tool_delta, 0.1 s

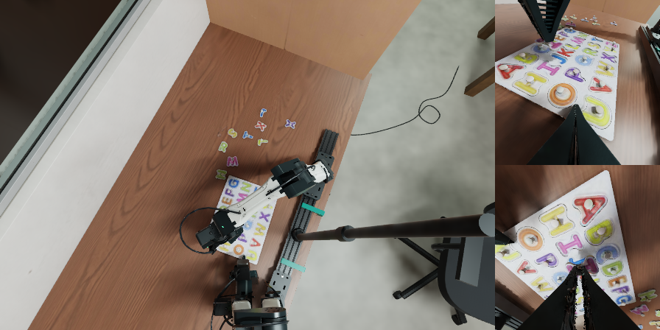R -68 1056 63, -5 100 -2, -73 -3 69, 8. L -8 1097 -47, 1 47 88, 99 -13 6, 0. Camera 1115, 0 96 29, 100 0 0

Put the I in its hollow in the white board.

R518486505501498497492 L479500499500486499500
